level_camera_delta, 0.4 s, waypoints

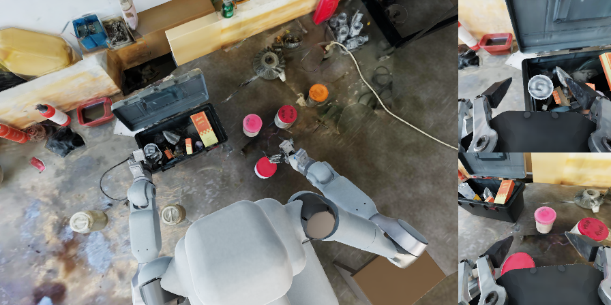R 198 1258 301, -54 63 56, 72 1 69, 101. L -388 1247 276, -20 65 73, 96 -1 27, 101. Camera 1476, 0 98 20, 100 0 0

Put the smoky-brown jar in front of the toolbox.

R514541444471470465500 L561498352451507489500
